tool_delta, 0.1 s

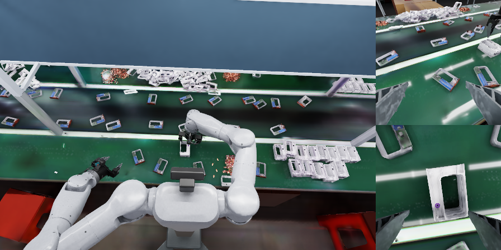R 35 1175 589, -9 99 -6, -98 -8 16, 82. L -377 1071 413, 34 58 74, 90 2 -43, 83. Camera 1258, 2 85 52, 100 -3 0

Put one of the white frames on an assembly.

R494521494507493487500
